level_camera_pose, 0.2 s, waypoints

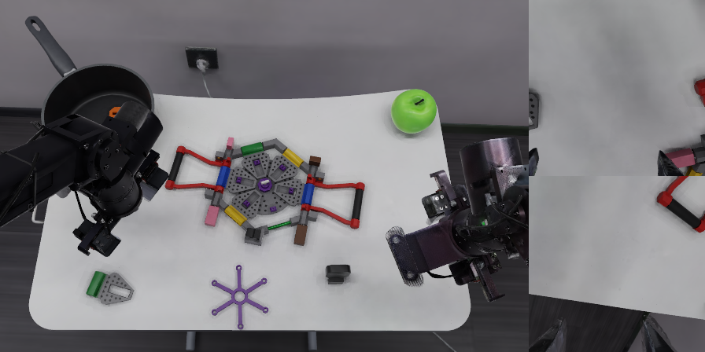R 262 687 223, -5 98 20, -34 -20 92, 48. L -193 740 273, -5 100 4, 51 -1 86, 71. Camera 841, 1 91 42, 100 -2 0
R566672306495598520466480592048 L452685318495600504551499586071

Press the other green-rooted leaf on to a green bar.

R566672306495598520466479592047 L448687311498600502542499591072
